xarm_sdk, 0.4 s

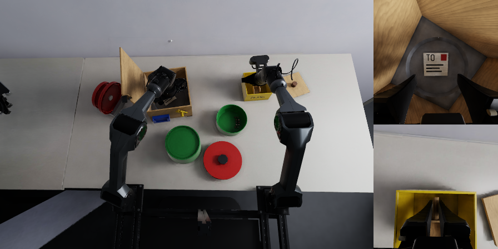R 533 -268 44, 37 3 -93, 8 -100 0, 11. L 448 139 67, 14 11 -98, 62 -78 1, 83. Camera -1 1 1031, 30 5 -95, 1 -100 -5
right.set_servo_cartesian([533.5, -268.2, 44.1, 179.9, -22.0, 4.6])
right.set_gripper_position(96)
left.set_servo_cartesian([447.8, 139.1, 67.1, 179.6, -10.3, 38.4])
left.set_gripper_position(708)

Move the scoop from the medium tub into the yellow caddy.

right.set_servo_cartesian([531.3, -268.5, 29.9, 179.9, -21.4, 4.1])
right.set_gripper_position(0)
left.set_servo_cartesian([447.8, 138.9, 67.2, 179.6, -10.3, 38.4])
left.set_gripper_position(714)
